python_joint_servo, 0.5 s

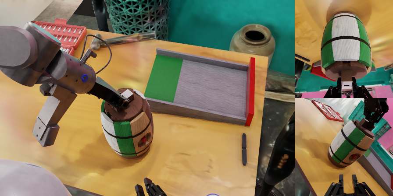R joints 17 59 -104 -117 2 7 -65, 245 -102 105, 87 42 -25, 49 -68 55, 18. L joints -89 30 102 -110 52 -31 -52, 406 -26 198, 40 -30 -86, 60 80 0, 20. Camera 12 -202 725, 60 17 -78, 19 -98 -8
right.servo_j([0.289, 1.038, -1.822, -2.041, 0.030, 0.117, -1.135])
right.gripper.move(0.018)
left.servo_j([-1.546, 0.519, 1.774, -1.925, 0.909, -0.538, -0.906])
left.gripper.move(0.020)

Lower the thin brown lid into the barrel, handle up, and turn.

right.gripper.move(0.017)
left.servo_j([-1.521, 0.515, 1.790, -1.915, 0.944, -0.522, -0.892])
left.gripper.move(0.000)
